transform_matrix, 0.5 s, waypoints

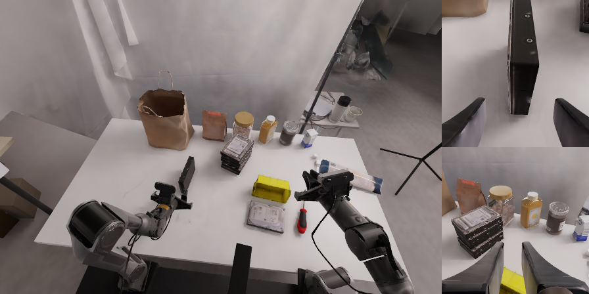R 250 -230 325, 91 27 -31, 29 -96 0, 16. L 288 217 73, 85 -15 -51, -17 -99 0, 57. Camera -117 25 871, 64 3 -77, 8 -100 2
right matrix: 0.299 0.289 0.910 0.250 0.090 -0.957 0.274 -0.230 0.950 0.000 -0.312 0.325; gripper: 0.016
left matrix: 0.501 -0.168 0.849 0.288 -0.085 -0.986 -0.145 0.217 0.861 0.001 -0.508 0.073; gripper: 0.057

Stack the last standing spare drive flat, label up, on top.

right matrix: 0.299 0.288 0.910 0.250 0.089 -0.958 0.274 -0.230 0.950 -0.001 -0.312 0.325
left matrix: 0.514 -0.169 0.841 0.344 -0.091 -0.986 -0.142 0.206 0.853 -0.003 -0.522 0.035; gripper: 0.056
